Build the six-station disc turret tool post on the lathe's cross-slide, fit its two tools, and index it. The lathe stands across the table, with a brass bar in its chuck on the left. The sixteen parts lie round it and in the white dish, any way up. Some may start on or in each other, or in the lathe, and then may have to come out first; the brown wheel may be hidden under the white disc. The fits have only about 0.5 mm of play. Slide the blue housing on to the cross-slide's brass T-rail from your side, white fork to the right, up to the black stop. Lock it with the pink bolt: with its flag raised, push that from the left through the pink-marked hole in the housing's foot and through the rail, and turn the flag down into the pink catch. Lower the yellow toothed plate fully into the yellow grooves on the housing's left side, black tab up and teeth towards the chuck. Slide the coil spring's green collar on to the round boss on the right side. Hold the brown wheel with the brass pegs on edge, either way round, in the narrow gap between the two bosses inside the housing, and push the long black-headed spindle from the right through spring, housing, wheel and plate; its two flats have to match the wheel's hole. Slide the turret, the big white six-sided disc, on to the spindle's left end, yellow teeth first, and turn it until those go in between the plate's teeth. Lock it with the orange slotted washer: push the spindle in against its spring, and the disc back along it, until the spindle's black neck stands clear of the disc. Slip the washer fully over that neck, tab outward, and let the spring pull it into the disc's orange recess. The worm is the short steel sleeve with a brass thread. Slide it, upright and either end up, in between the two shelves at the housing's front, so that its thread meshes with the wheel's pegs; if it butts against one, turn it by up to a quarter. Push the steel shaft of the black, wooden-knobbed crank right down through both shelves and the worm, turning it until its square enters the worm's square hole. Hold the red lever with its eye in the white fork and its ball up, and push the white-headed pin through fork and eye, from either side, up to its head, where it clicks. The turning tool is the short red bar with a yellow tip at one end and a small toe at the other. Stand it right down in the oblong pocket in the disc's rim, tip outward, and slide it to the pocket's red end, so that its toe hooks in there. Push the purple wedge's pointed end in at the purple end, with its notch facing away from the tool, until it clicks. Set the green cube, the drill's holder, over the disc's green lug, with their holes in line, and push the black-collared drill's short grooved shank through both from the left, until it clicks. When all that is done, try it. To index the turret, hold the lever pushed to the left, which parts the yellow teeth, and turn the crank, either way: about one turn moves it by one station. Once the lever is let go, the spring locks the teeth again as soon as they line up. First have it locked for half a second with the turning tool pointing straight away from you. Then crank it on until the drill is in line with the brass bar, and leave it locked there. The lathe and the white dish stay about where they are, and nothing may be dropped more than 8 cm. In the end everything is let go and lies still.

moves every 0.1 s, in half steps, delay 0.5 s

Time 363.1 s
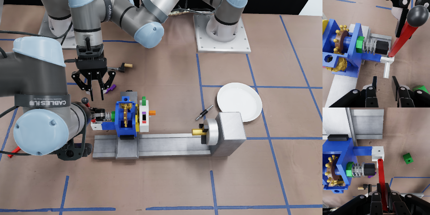C561 R452655331498582557400500497011 L454667348503586450402493484028

L496508498495508496500
L496508498495506496500
L496508498495506496500
L496508498496506495500
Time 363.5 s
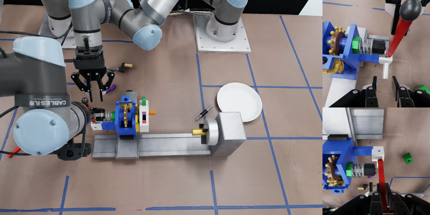C561 R452655331498582557400500497011 L453669348503585447401495487028

L496508498496506495500
L497508500496506495500
L496508498495506496500
L497506500495506496500
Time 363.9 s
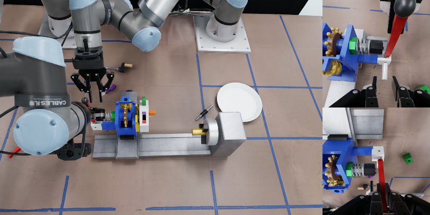C561 R452655331498582557400500497011 L453670348502583445401497491028

L496506498495506496500
L497506500495506496500
L497504500
hold
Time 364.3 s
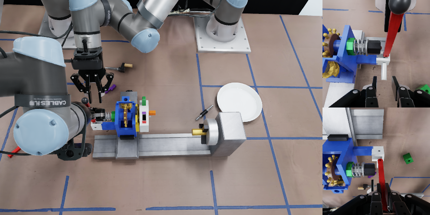C561 R452655331498582557400500497011 L452671347502583444400498493028

hold
hold
hold
hold
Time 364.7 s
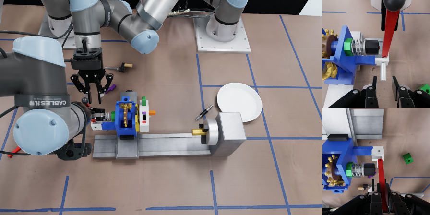C561 R452655331498582557400500497011 L452671347502581442400499496028

hold
R502500499 L502510493
R504502499 L501518489
R506502498 L502524483501500502500
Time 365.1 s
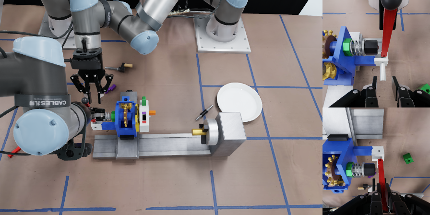C561 R452655331498582557400500497011 L452671347502581441400500496028

R506502498 L503526480
R506504498 L502524483
R504506499 L502522483
R503506500 L501520484
R503506500 L501518484
R503506500 L499516483
R503506500 L498514484
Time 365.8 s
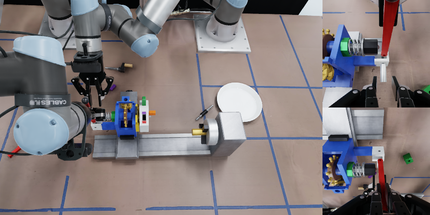C561 R452654331498582557400500497011 L452674346502581441400500497028

R501506502 L499514486
R500504500 L499512486
L500510487
L499510488
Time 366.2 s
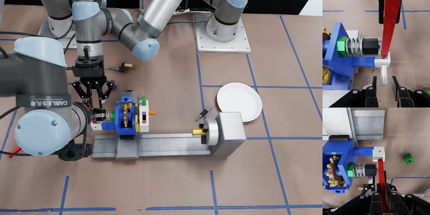C561 R453655331498582557400500497011 L452677344502581442400500497028

R498502501 L500508490
R498504501 L500508490
R498506501 L498506491
R500506500 L500506493
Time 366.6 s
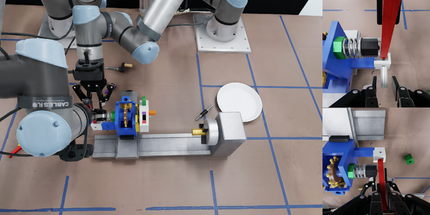C561 R453656331498582557400500497011 L452679343502581442400500497028

R500504500 L500504493
R500504500 L500502493500500503472
R500506500 L499500496500500503472
R500506500 L499500496500500503472
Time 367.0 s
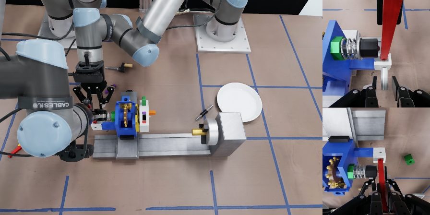C561 R453656331498582558400500497011 L452680342502581442400500497028

R499508498
R499508498 L502500499501500502485
R500508500 L502500499500500500488
R500508500 L502500499500500500488
